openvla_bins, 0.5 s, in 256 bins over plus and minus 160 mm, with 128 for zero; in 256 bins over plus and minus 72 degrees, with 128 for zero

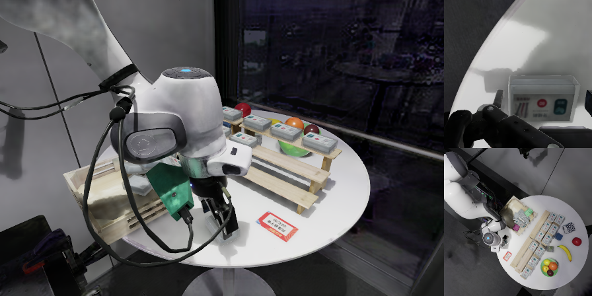R -12 171 561, 11 83 54, -50 -42 75, 83. Camera 453, -1 -87 -49

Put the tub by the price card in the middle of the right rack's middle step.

128 131 129 128 128 128 255
